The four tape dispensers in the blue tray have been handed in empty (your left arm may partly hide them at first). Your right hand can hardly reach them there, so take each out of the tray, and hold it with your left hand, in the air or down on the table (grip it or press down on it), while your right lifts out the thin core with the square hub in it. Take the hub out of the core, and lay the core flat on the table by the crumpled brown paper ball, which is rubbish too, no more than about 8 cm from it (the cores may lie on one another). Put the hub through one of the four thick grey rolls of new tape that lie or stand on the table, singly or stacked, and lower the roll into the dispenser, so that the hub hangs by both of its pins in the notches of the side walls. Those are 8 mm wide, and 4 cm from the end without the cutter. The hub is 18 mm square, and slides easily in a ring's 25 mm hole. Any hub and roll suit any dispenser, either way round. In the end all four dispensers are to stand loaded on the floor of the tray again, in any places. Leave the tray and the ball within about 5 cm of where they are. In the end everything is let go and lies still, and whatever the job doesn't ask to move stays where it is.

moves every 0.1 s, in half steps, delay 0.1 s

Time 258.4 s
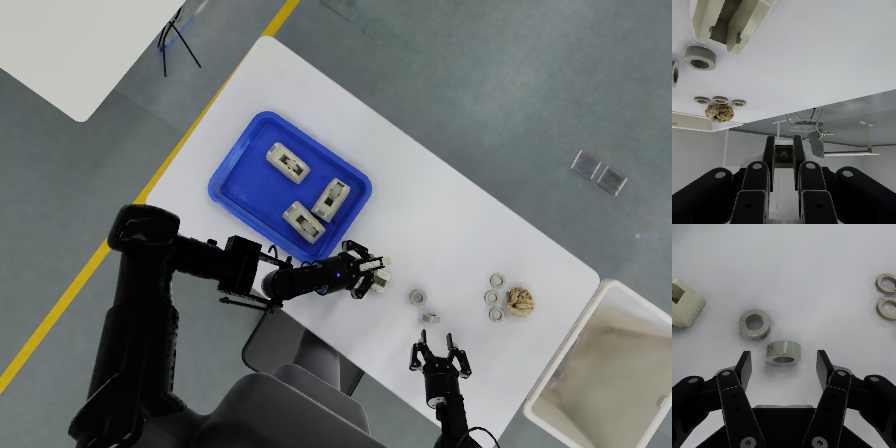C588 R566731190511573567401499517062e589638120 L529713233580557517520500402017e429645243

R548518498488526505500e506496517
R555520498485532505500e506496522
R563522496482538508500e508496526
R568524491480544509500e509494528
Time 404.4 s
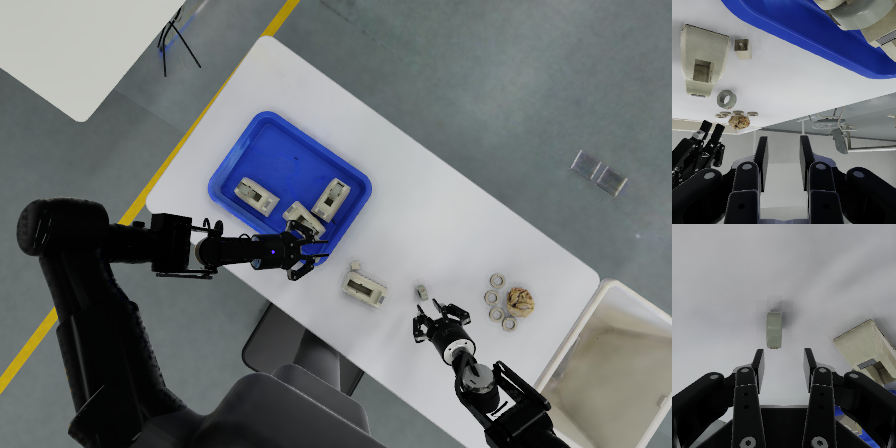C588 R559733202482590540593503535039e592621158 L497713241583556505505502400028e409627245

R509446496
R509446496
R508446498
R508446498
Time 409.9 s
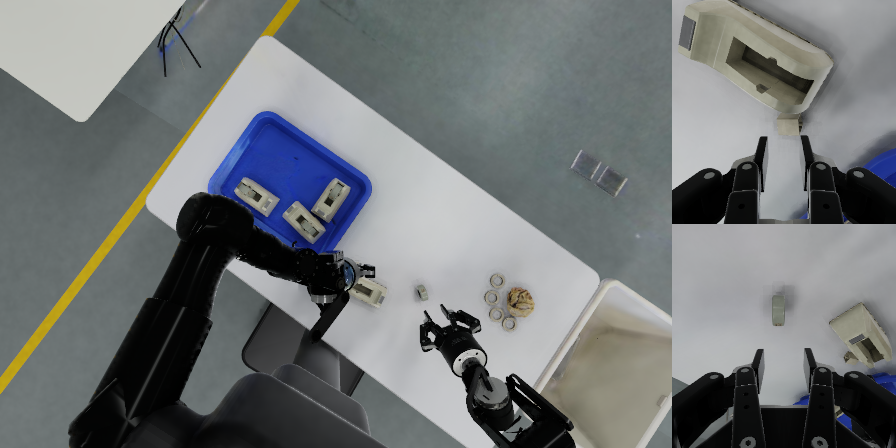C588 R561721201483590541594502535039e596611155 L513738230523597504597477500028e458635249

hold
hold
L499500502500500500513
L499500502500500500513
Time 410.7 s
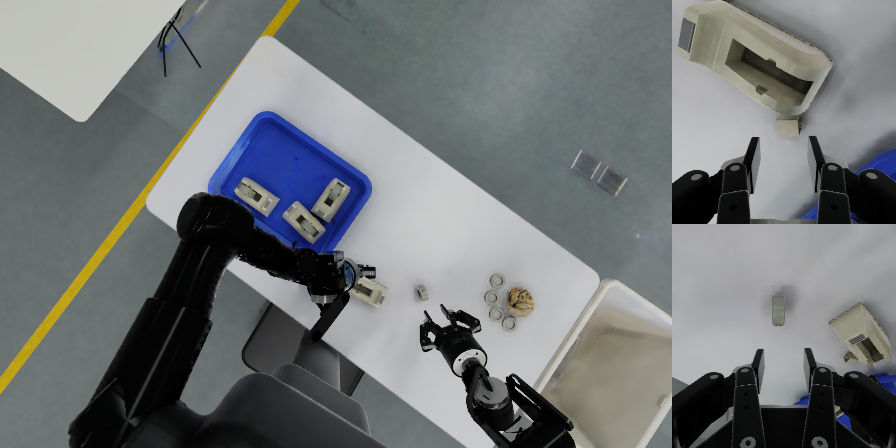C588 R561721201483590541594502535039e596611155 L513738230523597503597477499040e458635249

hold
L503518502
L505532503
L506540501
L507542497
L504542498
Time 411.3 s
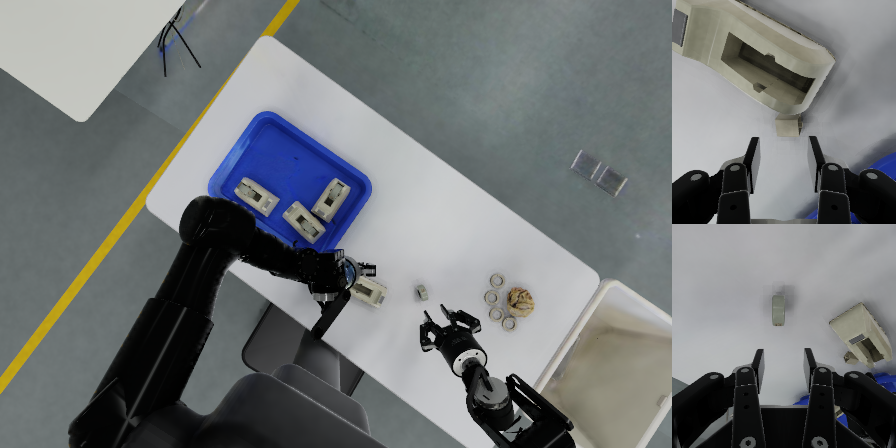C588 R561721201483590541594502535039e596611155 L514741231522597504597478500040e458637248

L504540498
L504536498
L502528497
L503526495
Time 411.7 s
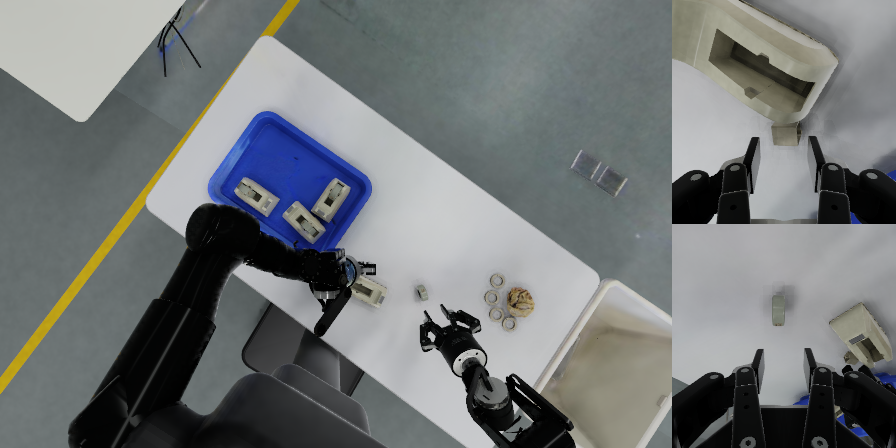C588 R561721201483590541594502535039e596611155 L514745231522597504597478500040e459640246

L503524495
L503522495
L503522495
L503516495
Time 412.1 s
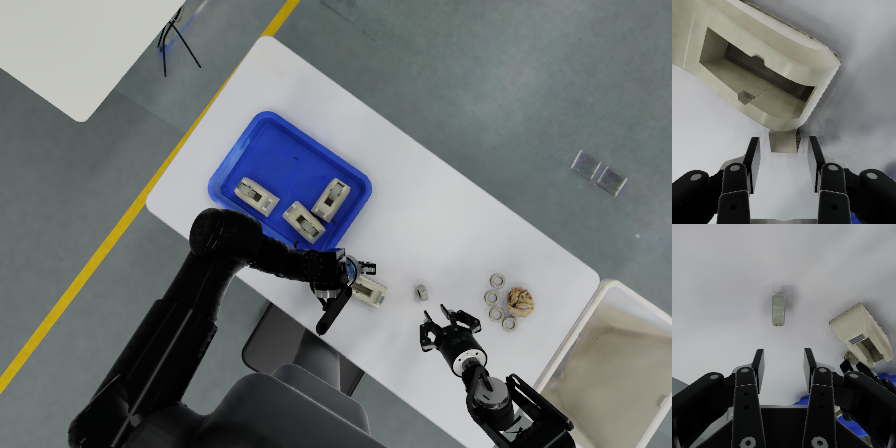C588 R561721201483590541594502535039e596611155 L514747231522597504597478500040e460641245

L503512495
L500508496
L500506496
L500504496500502500495
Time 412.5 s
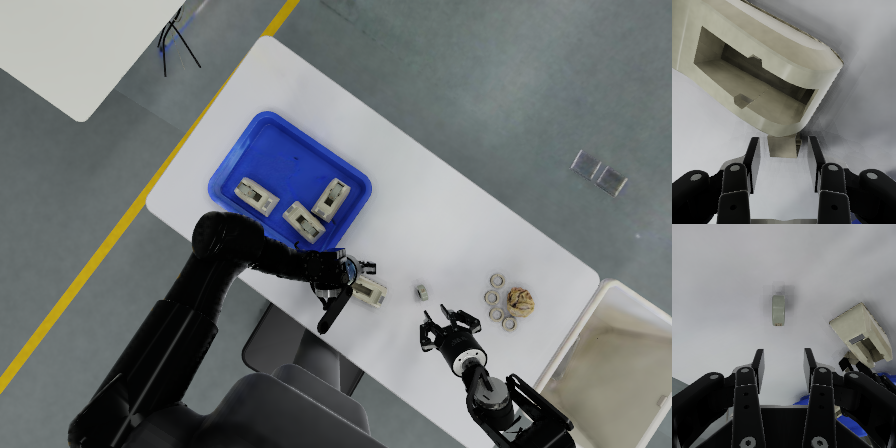C588 R561721201483590541594502535039e596611155 L515748231522597504597478500040e460642244

L500504496500502500495
L500502496500500500490
L500502496500500500490
L499500497500500500490
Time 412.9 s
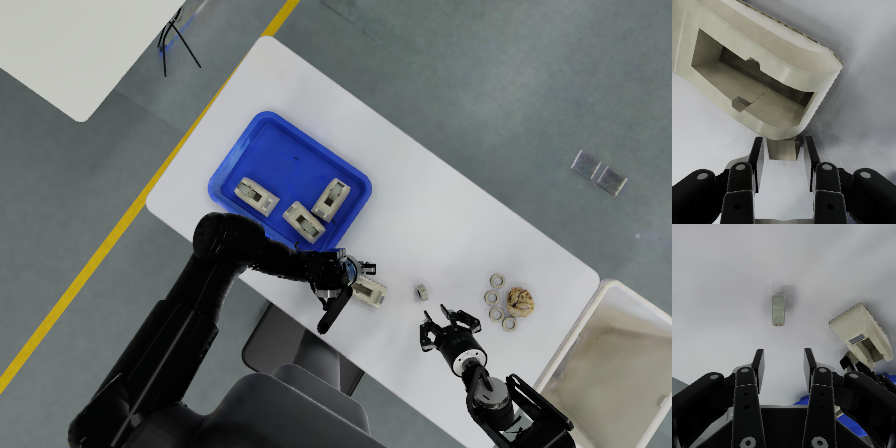C588 R561721201483590541594502535039e596611155 L515749231522597504597478499032e460642244

L500500500501500498490
L500500500501500498490
L500500500500500500490
L500500500500500500495
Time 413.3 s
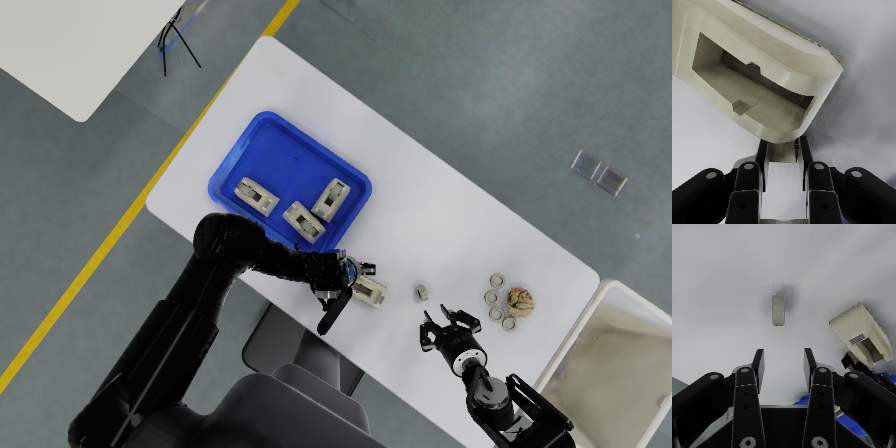C588 R561721201483590541594502535039e596611155 L515749231523597504597477499026e460642244

L500500500500500500495
L500500500500500500495
L500500500500500500505
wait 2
L501482505500502500500
L502464513503506499500
L509456517507516497500
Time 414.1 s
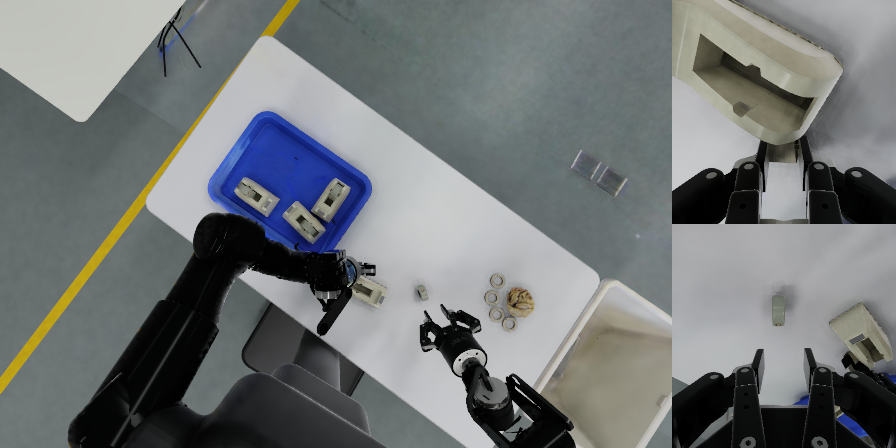C588 R561721201483590541594502535039e596611155 L515748230523597504597477499026e460642244

L515454523510528494500
L522460522514540492500
L525466520518550490500
L528472519521556489500
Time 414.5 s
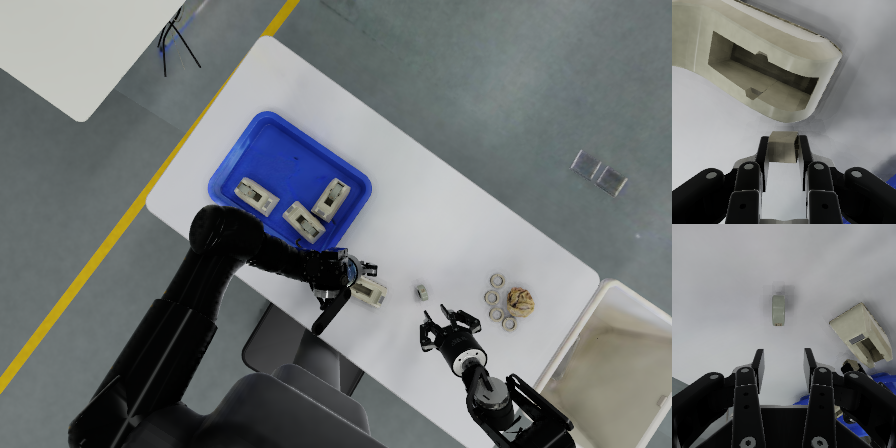C588 R561721201483590541594502535039e596611155 L516744232525597504596476489026e461638246

L531474518522560487500
L534478518523564485500
L535478516523566485500
L536480514523566485500
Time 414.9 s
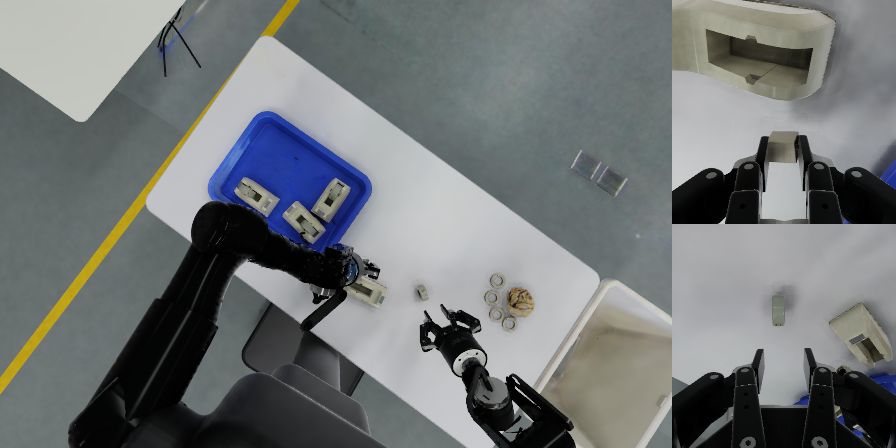C588 R561721201483590541594502535039e596611155 L520741234531595506590473466026e463635248

L536480514524568487500
L537488513524568487500
L538494511524568487500e513494498
L539502509524568487500e511506493
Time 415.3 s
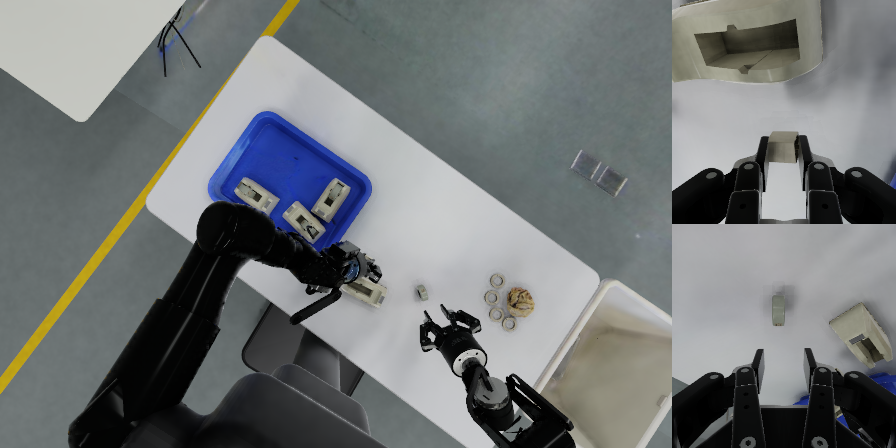C588 R561721201483590541594502535039e596611155 L524739235538593505576472442026e465632248

L542510508524568487500
L541518506524568487500
L540524503523568488500
L537526501521564489500
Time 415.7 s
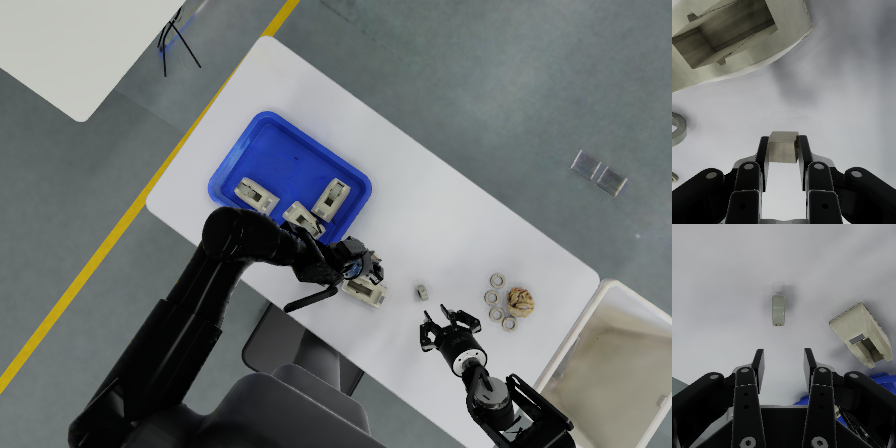C588 R561721201483590541594502535039e596611155 L529740235544590503557475422026e467633247

L535530500521558489500e513534475
L526532499517546491500e504540474
L519534500513534494500
L513530501508522495500
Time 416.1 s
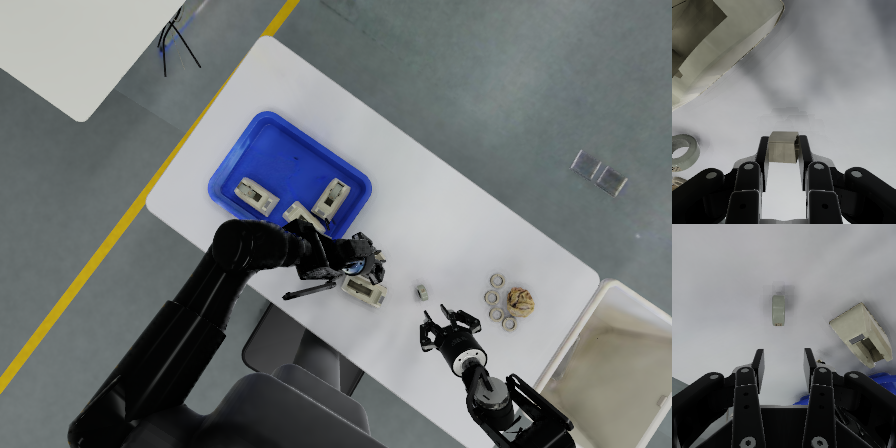C588 R561721201483590541594502535039e596611155 L533743235548588500537479409026e469636244

L512528500504514498500
L507520500503508499500
L507514500e493520489
L504508500501504498516e492514493
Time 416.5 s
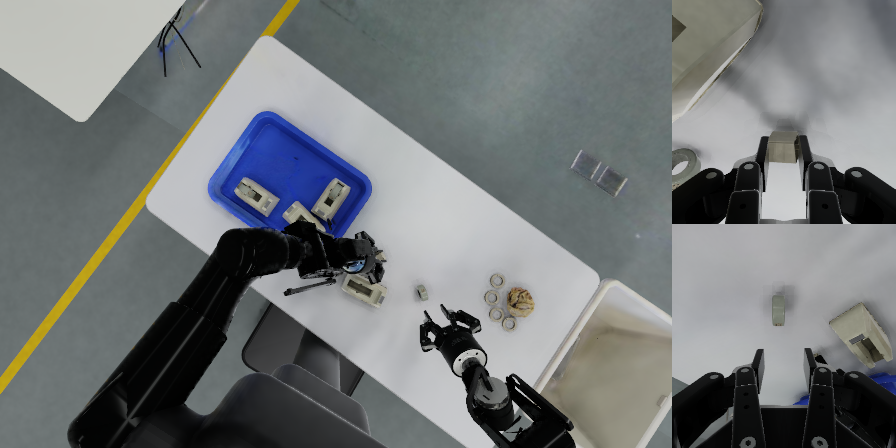C588 R561721201483590541594502535039e596611155 L534746235549587498530481407026e469639242

L504504500501502498516
L503502502501502498511
L503500502
L502498504
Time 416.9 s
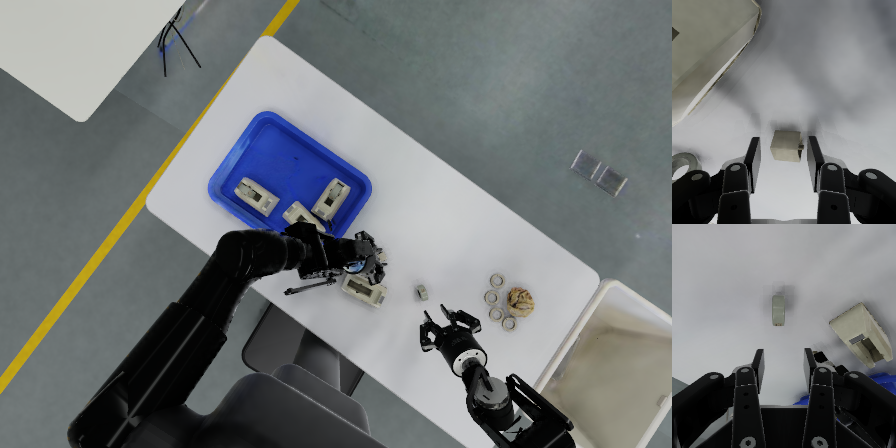C588 R561721201483590541594502535039e596611155 L534747235549587498529481406040e468641241

hold
hold
L493476503
L487454502
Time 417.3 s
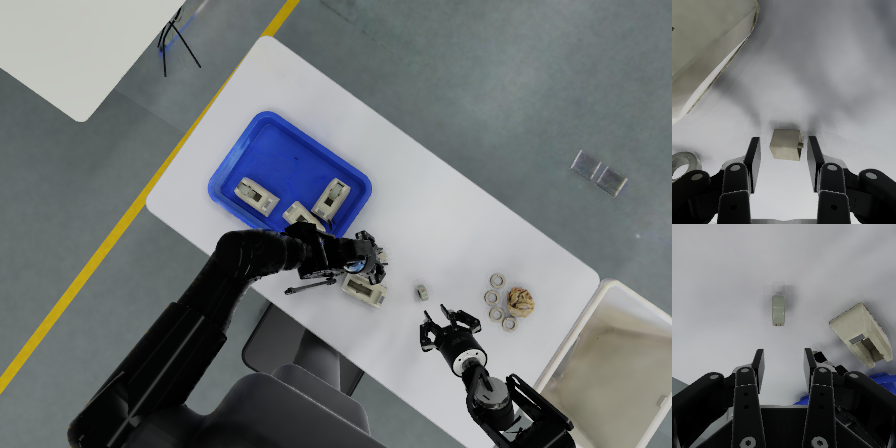C588 R561721201483590541594502535039e596611155 L534747235549587498528481406040e468640242

L476438505502500497495
L469426509506500494495
L456424516509502489490e439444557
L445426518514504485493e426448554
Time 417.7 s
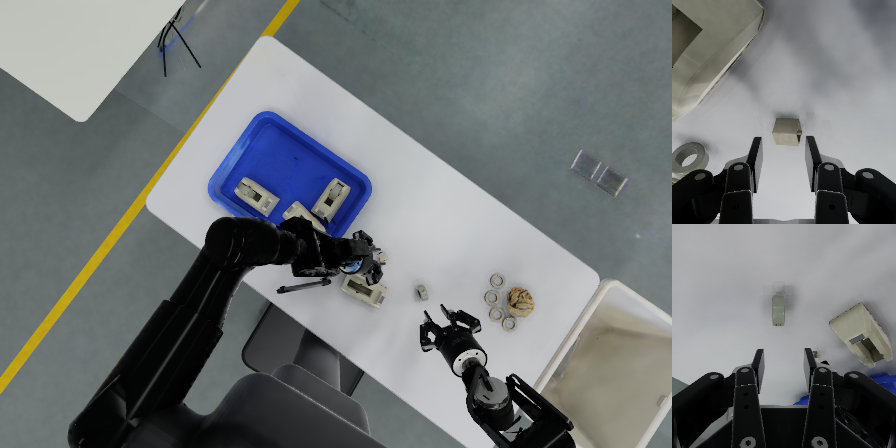C588 R561721201483590541594502535039e596611155 L531740235550586498528482406034e464636247

L437428523517506480500
L432428525519506476500
L429428525520506475500
L425430525521506473500
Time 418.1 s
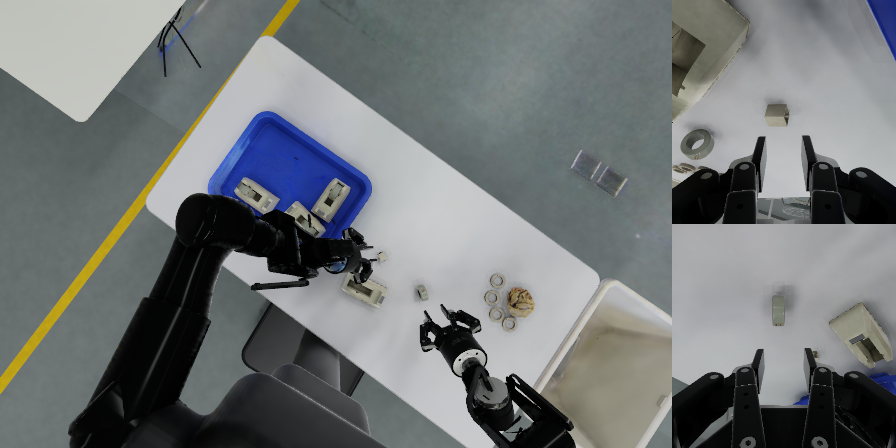C588 R561721201483590541594502535039e596611155 L525734237556583502525486404030e457631251

L423430524521506473500
L421432523521506473500
L421432523521508473500
L421432523521508473500
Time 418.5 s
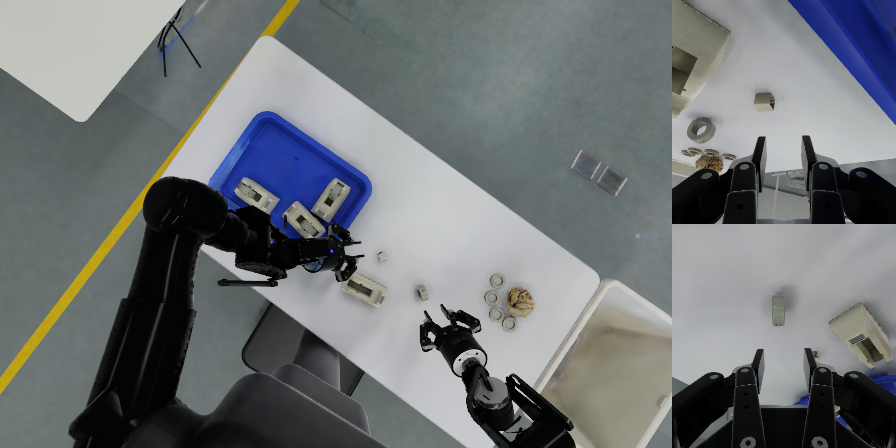C588 R561721201483590541594502535039e596611155 L517726241564576507521492403030e447626255

L419432522521508473500
L419432522520506475500e395472500
L437446516515504479500e412478499
L453462509511502486500
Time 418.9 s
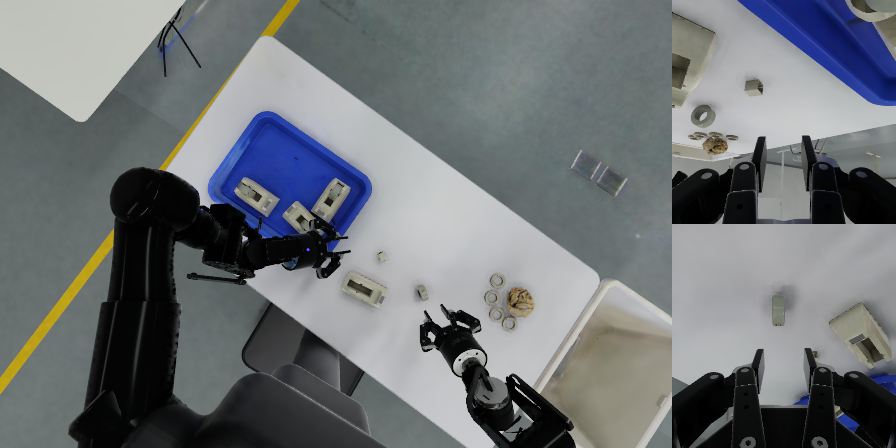C588 R561721201483590541594502535039e596611155 L508719243572568511517498401030e439623256

L469476505505502491500
L482484503503500495500
L488490500
L493494500
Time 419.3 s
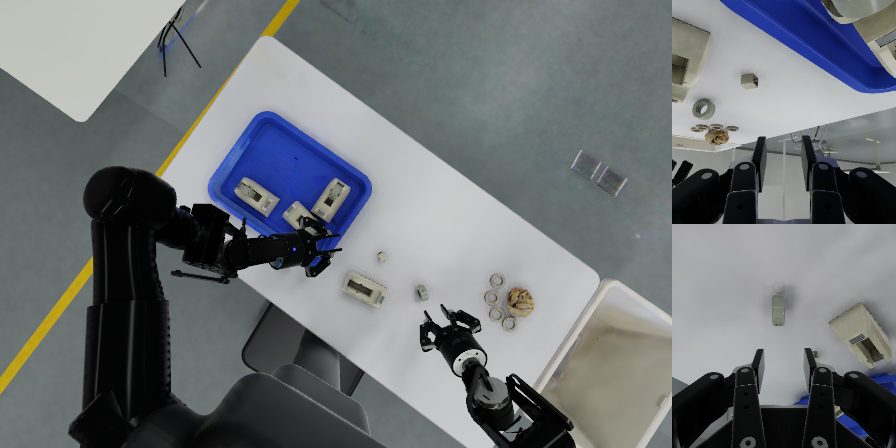C588 R561721201483590541594502535039e596611155 L504715244575565512515501401030e432621256

L496496500
hold
hold
hold
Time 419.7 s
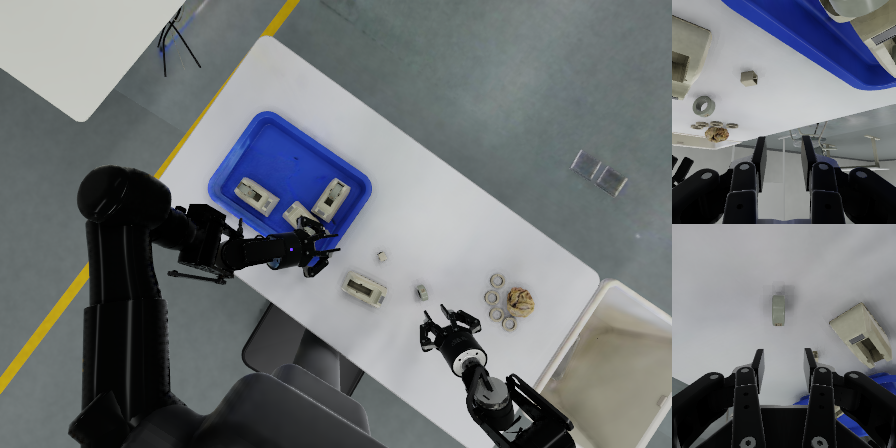C588 R561721201483590541594502535039e596611155 L503714244576564513516501401030e431621256

L501504498
L501504498
L501504498
hold
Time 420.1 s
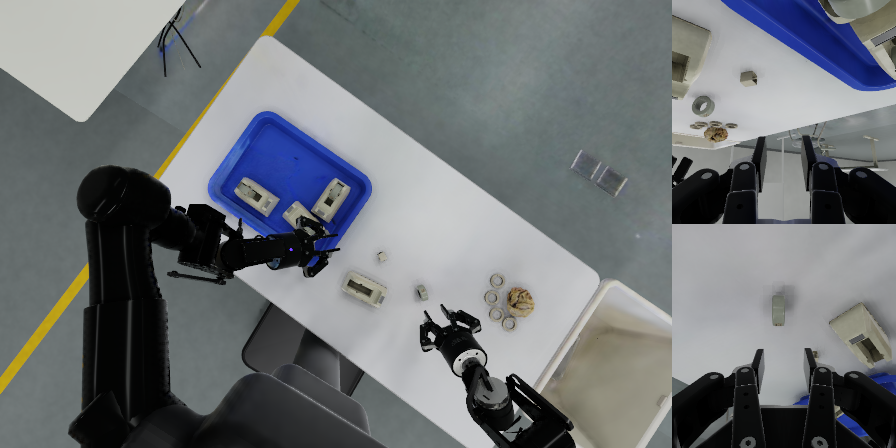C588 R561721201483590541594502535039e596611155 L503714244576564513516501401030e431621256

hold
hold
hold
hold
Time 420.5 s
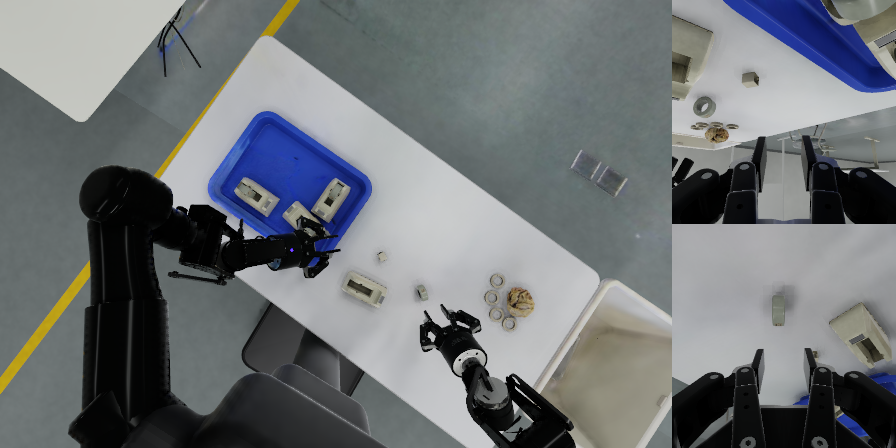C588 R561721201483590541594502535039e595612155 L503715244576564513516501401030e431621256

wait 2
R495506509501498498500e498510503
R478518533505492499500e490532513
R451538566510484499500e477566523
R421558597514478499500e458606531
R395576622518478501500e437640532
R378590627517484503500e416664527
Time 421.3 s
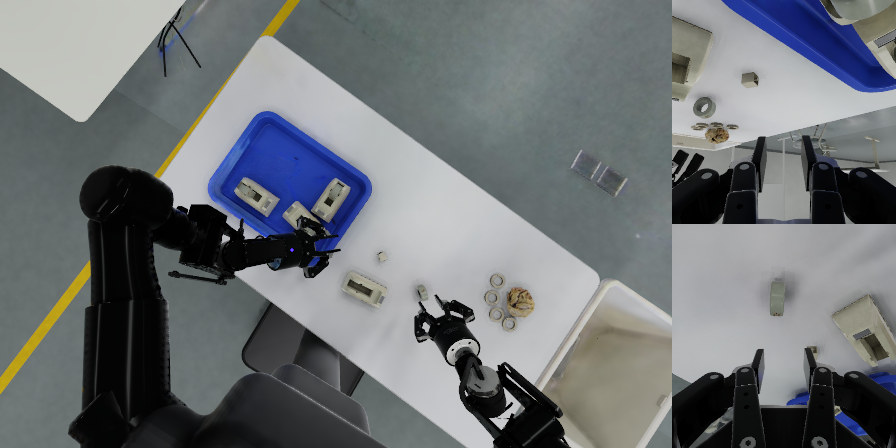C588 R556726210481588544591499541039e592620158 L503715244576564513516501401030e431621256

R376600619513494505500e398676516
R383604596507504509500e387670503
R400600566499512509500e387650494
R424586538496514507500e404618489
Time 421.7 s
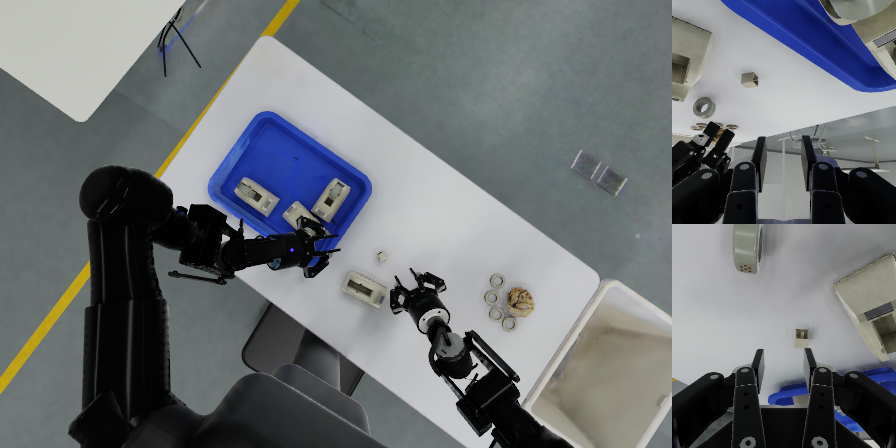C588 R542736224478585548590498545039e583637160 L503715244576564513516501401030e431621256

R448564518494512506500e427582489
R466544506493510503500
R477528500495506504500
R485518498496504502500
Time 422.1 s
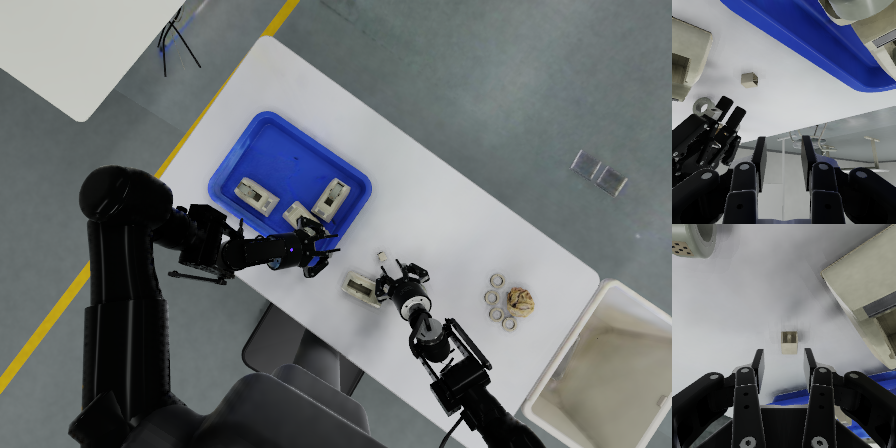C588 R537742227478585548591500541039e575646159 L503715244576564513516501401030e431621256

R488512497
R490510497
R493506496
R497504498
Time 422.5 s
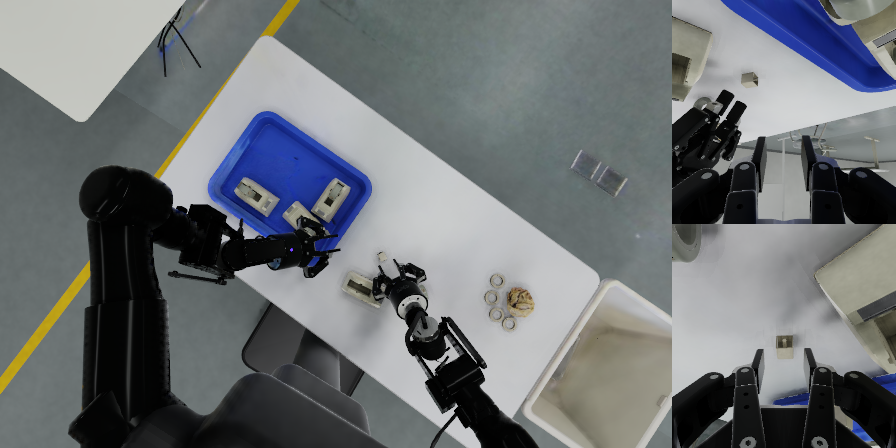C588 R536744226479585547592501540039e573648159 L503715244576564513516501401030e431621256

hold
hold
hold
hold
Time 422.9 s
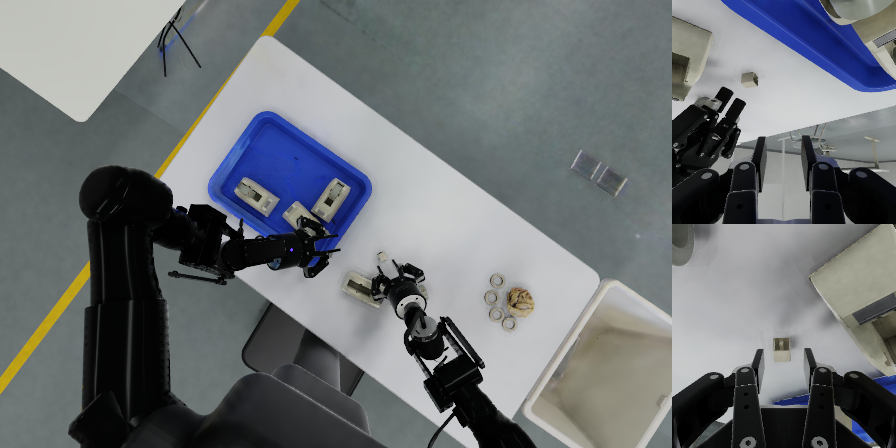C588 R535745226478586547592502539039e573649159 L503715244576564513516501401030e431621256

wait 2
R502496501
R503496502
R503496502
hold
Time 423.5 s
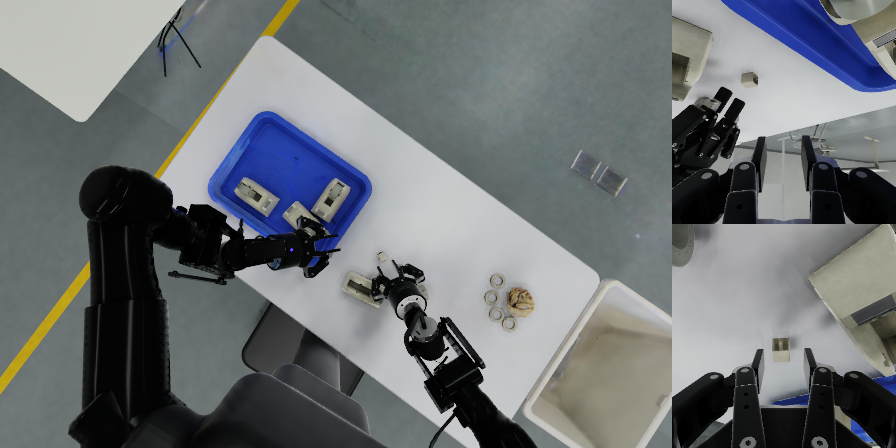C588 R535744226478586547592502540039e573648159 L503715244576564513516501401030e431621256

hold
hold
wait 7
R496510502500500500495
R495518509500500500495
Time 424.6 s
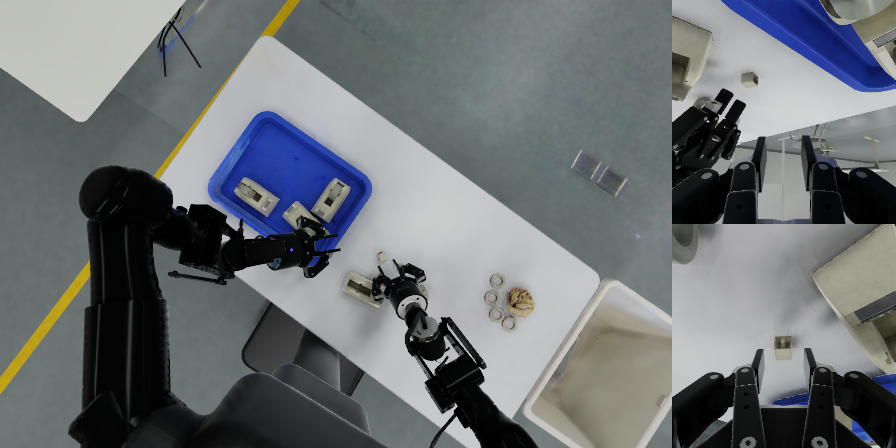C588 R536744226478585547592502540039e573648159 L503715244576564513516501401030e431621256

R493526512
R488530512
R489530510
R489528510
